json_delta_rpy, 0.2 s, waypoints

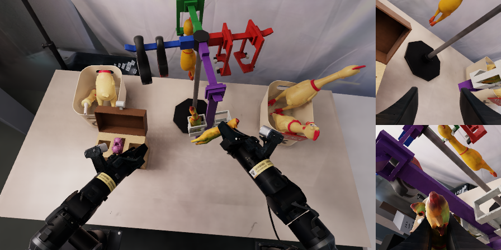R 314 -79 378, 81 55 -19, 25 -62 -74, 11. L 266 165 272, 82 -38 -42, 1 -74 68, 45. Camera 53 10 902, 44 2 -90, 9 -100 2

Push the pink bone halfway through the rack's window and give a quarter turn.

{"right": {"position": {"x": 9.7, "y": -4.5, "z": 12.7}, "rotation": {"roll": -12.5, "pitch": -3.6, "yaw": 0.9}, "grip": 0.00}, "left": {"position": {"x": 9.5, "y": 24.7, "z": -15.3}, "rotation": {"roll": 12.0, "pitch": 4.8, "yaw": 1.4}, "grip": 0.46}}
